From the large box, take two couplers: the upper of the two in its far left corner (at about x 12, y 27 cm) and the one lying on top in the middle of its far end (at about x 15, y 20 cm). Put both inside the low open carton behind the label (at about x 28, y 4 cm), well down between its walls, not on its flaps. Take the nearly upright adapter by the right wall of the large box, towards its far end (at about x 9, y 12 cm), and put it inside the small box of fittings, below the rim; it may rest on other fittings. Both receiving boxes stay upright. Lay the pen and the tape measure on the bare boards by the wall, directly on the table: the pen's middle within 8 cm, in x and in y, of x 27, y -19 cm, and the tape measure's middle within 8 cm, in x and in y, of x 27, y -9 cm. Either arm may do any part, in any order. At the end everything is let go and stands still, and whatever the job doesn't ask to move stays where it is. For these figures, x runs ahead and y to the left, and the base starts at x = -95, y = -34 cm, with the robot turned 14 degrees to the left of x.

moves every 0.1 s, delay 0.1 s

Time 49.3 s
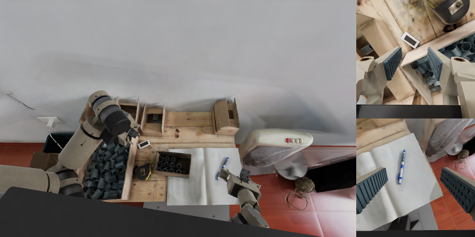C562 R551675281520588543591500458076e574624199 L442675318504600503462504408039e411625268 E508562

L477506487495472496495e489507485
L483507491497478496500
L490512494498487498500
L494518495499496500500
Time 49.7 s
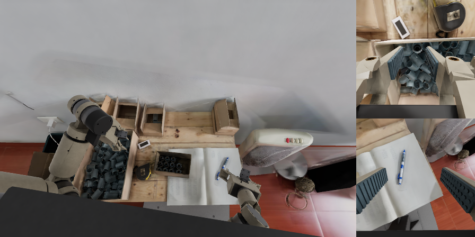C562 R551675281519588543591500458076e574624199 L434678314509600500495500400035e408628261 E508562

L497518497
L500516499
L501509499
L500502499e494501501
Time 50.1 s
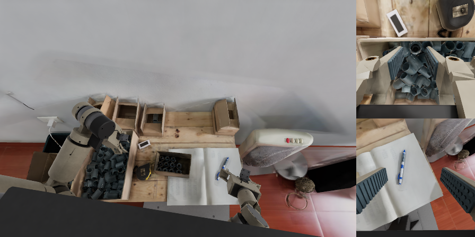C562 R551675281520588543591500458076e574624199 L434684313509600500496500400035e406629259 E508562

Le494500502
hold
hold
hold
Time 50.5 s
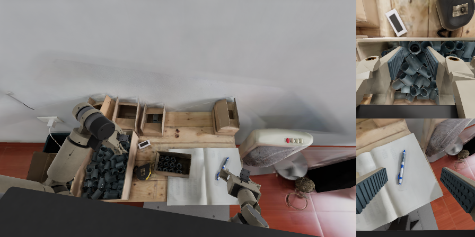C562 R551675281520588543591500458076e574624199 L434684313509600500496500400035e405630259 E508562

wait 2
L500504500
L500508500
L500510499
L500506499
L500505500
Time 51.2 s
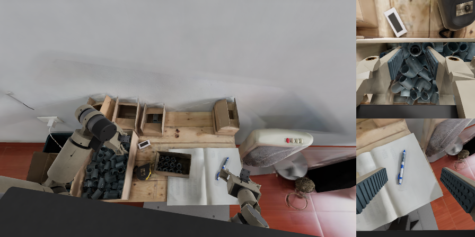C562 R551675281520588543591500458076e574624199 L434687313509600500496500400035e404630258 E508562

L501507500
L500507499
L500506499
L500506500
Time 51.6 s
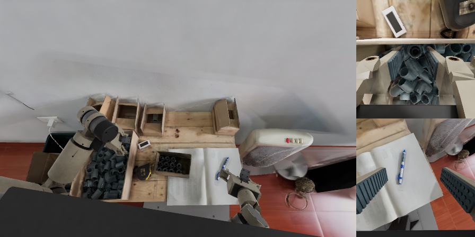C562 R551675281520588543591500458076e574624199 L435690313509600500496500400035e404630258 E508562

L500505500
L500503499500499500474
L500501499500499500474
L500500500500500500484e495500501
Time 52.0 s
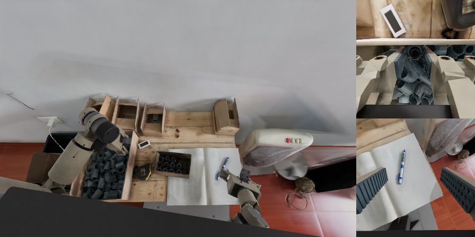C562 R551675281520588543591500458076e574624199 L435691313509600500496500400023e403630257 E508562

L500500500500500500486e495500502
L499500500500500500486
L500500500500500500486
hold
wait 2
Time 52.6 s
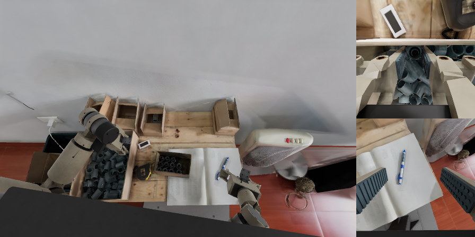C562 R551675281520588543591500458076e574624199 L435691313509600500496500400023e403630258 E508562

hold
hold
L500493500
L499485500
L500475500
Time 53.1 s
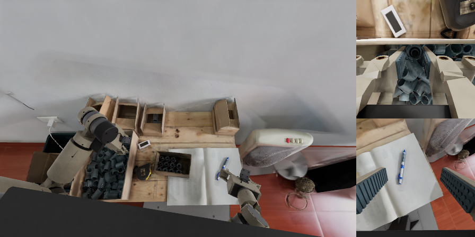C562 R551675281520588543591500458076e574624199 L434688313509600500496500400023e404630259 E508562

L501467500
L505462500
L508459499
L526474495500501498490
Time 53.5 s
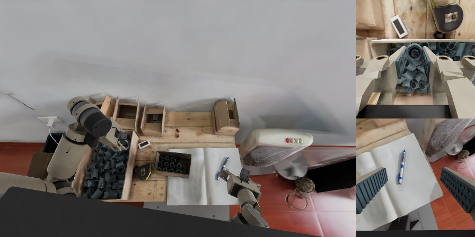C562 R551675281520588543591500458076e574624199 L436672313508600499496500400023e409628262 E508562

L542490492501502497490
L552498487500502497490e515497499
L558503484500502497490e513497500
L557504485500503497490
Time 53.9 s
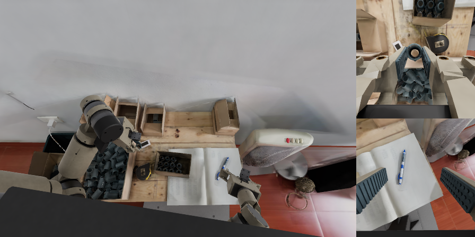C562 R551675281520588543591500458076e574624199 L458670308513599500494501400023e418625263 E508562

L559504484500503497490
L558504484500502497490
L558504484500502497490e515491508
L554503486500502497490e511490513
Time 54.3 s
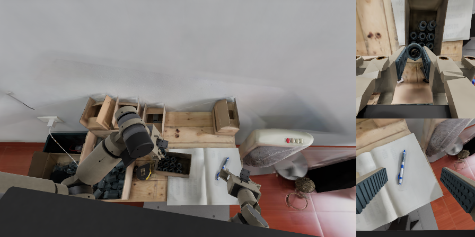C562 R551675281519588543591500458076e574624199 L485672300519598499491501400023e427622262 E508562

L546503489501503498490
L532501491
L519500495500501499490
L509501498e499497508
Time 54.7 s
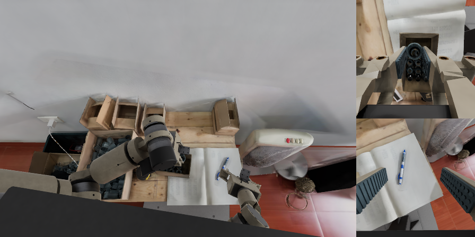C562 R551675281520588543591500458076e574624199 L499673297521598499488502401023e432619265 E508562

Le496500508
hold
hold
hold
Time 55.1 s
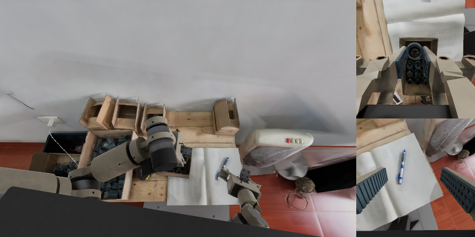C562 R551675281520588543591500458076e574624199 L500673296521598499488502401023e432618266 E508562

hold
hold
L504509502
L507519504
L505525503500501501490
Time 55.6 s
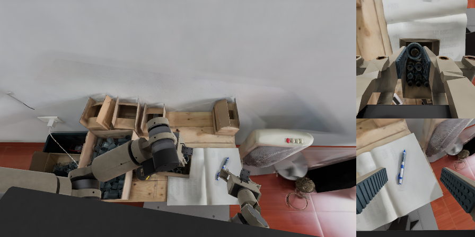C562 R551675281520588543591500458076e574624199 L501677297521598499488502401023e432618267 E508562

L503526501
L501526500e493502505
L499526500e492502504
L498520501
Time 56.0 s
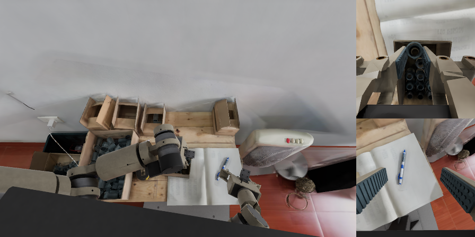C562 R551675281520588543591500458076e574624199 L503689298521598499487502401023e430618268 E508562

L499514500
L500510500
L499508500
L499505500499500500514
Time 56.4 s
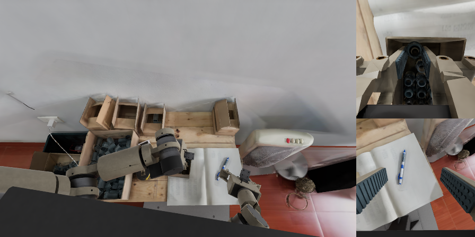C562 R551675281520588543591500458076e574624199 L502693298521598499487502401023e430619268 E508562

L500501499499500500512
L500500500500500500509
hold
hold
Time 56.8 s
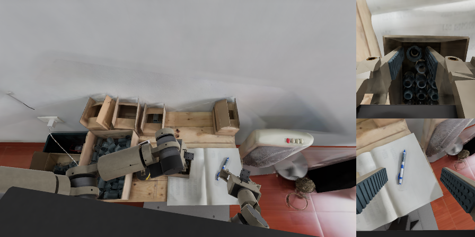C562 R551675281520588543591500458076e574624199 L502694298520598498487501401034e429619268 E508562

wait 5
L498489500
L496479500
L493469500
L491462500
